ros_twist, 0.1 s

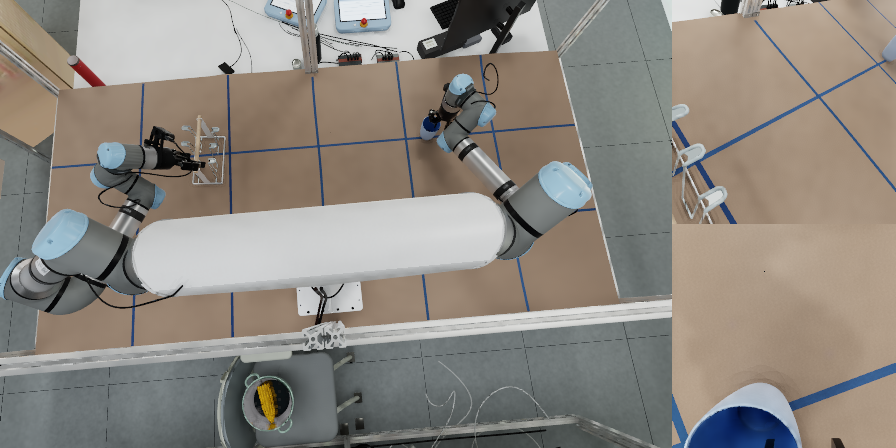R 595 -536 104, 0 -1 -100, -36 -93 1, 41. L 436 427 329, 22 -58 -78, -60 -71 36, 88. Camera -160 -26 1645, 23 -2 -97, -9 -100 -1

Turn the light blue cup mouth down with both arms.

right_twist: {linear: {x: 0.003, y: 0.006, z: 0.002}, angular: {x: 0.00, y: 0.00, z: 0.00}}
right_gripper: {position: 0.042}
left_twist: {linear: {x: 0.000, y: 0.000, z: 0.000}, angular: {x: 0.00, y: 0.00, z: 0.00}}
left_gripper: {position: 0.088}
